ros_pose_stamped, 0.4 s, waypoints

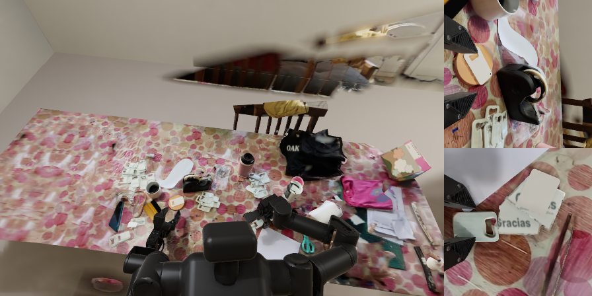R 333 -221 13, -6 -2 -100, 90 43 -6, 41. L 363 253 88, 85 -23 -47, -26 -97 0, 56. Camera -97 33 1333, 57 -3 -82, 0 -100 3
right_pose: {position: {x: 0.3329, y: -0.2206, z: 0.0133}, orientation: {x: -0.533, y: -0.845, z: 0.025, w: 0.017}}
right_gripper: {position: 0.0412}
left_pose: {position: {x: 0.3632, y: 0.2534, z: 0.0885}, orientation: {x: 0.849, y: -0.112, z: 0.512, w: 0.067}}
left_gripper: {position: 0.0563}

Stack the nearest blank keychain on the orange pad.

right_pose: {position: {x: 0.3373, y: -0.2163, z: 0.0347}, orientation: {x: -0.524, y: -0.851, z: 0.025, w: 0.021}}
right_gripper: {position: 0.0276}
left_pose: {position: {x: 0.3528, y: 0.1904, z: 0.0950}, orientation: {x: 0.837, y: -0.160, z: 0.514, w: 0.097}}
left_gripper: {position: 0.0564}
